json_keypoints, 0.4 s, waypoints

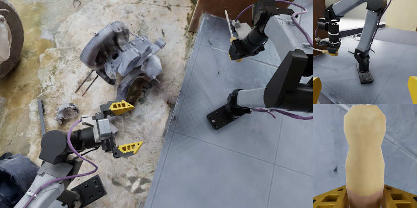R 177 -461 252, 7 1 -100, -23 -97 -3, 29. L 94 20 445, -23 -97 5, -97 23 8, 92. Camera 1 2 976, 21 -11 -97, -48 -88 0
{"right": {"points": [168.3, -462.5, 372.2, 182.2, -437.1, 253.2, 171.1, -484.5, 251.8]}, "left": {"points": [121.3, 136.9, 438.9, 39.6, 33.2, 449.2, 148.2, 7.3, 440.1]}}

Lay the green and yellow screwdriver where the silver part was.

{"right": {"points": [175.4, -480.4, 329.4, 178.1, -468.7, 209.6, 173.0, -488.1, 209.2]}, "left": {"points": [121.3, 136.9, 438.9, 39.3, 33.2, 449.3, 148.8, 7.1, 440.1]}}
